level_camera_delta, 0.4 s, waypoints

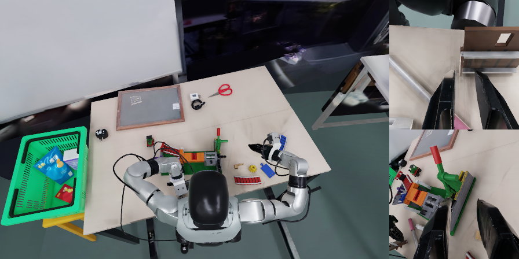R 236 919 456, -68 43 59, 71 58 40, 27. L -84 1063 280, 15 85 -51, -95 -2 -32, 18. Camera 1095, -2 86 51, 100 2 0

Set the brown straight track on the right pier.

R500500500500500500501 L481475505499500498504
